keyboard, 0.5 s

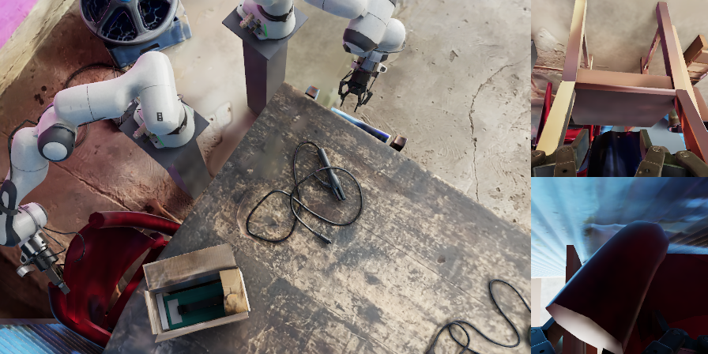R -682 2098 91, 61 21 -77, -15 98 15, 88. L 344 2301 849, -31 62 -72, 92 0 -39, 57. Camera 2015, 0 97 23, 100 0 0

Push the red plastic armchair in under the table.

R> a38 f1 w47 q1 l1 L> x1
